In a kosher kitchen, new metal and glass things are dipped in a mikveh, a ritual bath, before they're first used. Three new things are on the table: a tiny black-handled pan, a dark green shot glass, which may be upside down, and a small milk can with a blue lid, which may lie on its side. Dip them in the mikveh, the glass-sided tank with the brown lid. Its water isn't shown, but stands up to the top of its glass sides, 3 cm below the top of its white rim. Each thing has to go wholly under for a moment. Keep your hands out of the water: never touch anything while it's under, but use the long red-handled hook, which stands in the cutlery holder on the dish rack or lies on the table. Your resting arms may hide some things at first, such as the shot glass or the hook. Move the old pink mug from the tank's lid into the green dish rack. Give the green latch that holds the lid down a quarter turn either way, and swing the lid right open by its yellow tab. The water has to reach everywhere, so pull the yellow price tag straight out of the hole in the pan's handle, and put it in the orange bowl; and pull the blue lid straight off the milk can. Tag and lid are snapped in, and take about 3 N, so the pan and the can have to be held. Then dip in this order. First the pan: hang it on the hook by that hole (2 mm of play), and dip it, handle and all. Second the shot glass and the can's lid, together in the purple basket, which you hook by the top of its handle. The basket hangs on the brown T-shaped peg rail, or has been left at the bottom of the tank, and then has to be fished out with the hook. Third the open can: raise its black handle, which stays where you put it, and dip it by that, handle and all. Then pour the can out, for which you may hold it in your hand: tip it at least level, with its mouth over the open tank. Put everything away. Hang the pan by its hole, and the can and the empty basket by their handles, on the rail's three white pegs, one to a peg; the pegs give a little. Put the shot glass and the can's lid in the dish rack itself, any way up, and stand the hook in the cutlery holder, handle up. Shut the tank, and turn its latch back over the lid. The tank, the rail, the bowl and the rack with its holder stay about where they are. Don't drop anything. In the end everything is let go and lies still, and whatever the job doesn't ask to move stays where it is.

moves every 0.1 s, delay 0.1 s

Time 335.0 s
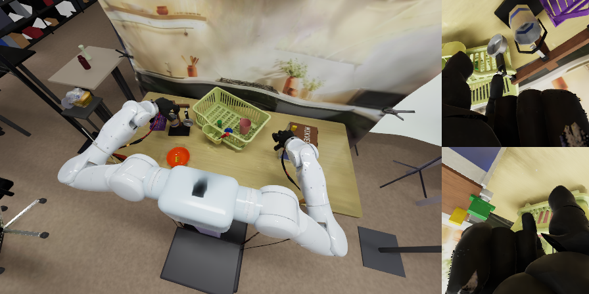C559 R576701374459591511476500403033e593675258 L435684409541591490524500597037e366656313

hold
hold
hold
hold
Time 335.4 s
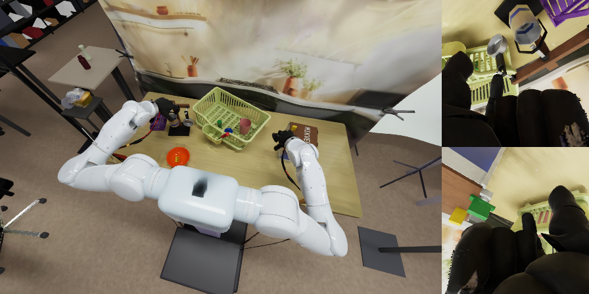C559 R576701374459591511476501403033e593675258 L435684409541591490524500597037e366656313

done
